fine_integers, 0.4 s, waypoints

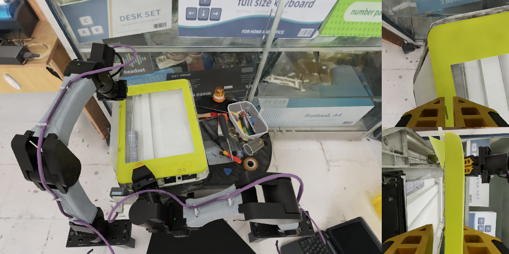R 155 149 193, 93 36 -9, 9 2 100, 15. L 429 238 216, 44 -3 -90, -4 -100 2, 3. Camera -113 -7 852, 53 -1 -85, -4 -100 -1
15466,14878,19287,10830,15518,14307,1456,42913,23784,21592,30377,-583,6983,279

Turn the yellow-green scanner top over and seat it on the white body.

16101,14488,19275,10928,15258,14365,0,43951,23764,18703,30459,-270,7453,186
